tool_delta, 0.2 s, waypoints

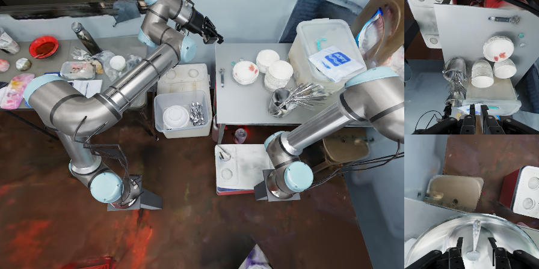R 942 955 516, -4 99 12, -97 -1 -23, 40. L 70 642 699, 76 64 4, -5 1 100, 12. Camera 1076, -1 92 38, 100 1 0

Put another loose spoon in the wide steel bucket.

R490508432501511498501 L500500500500500500501
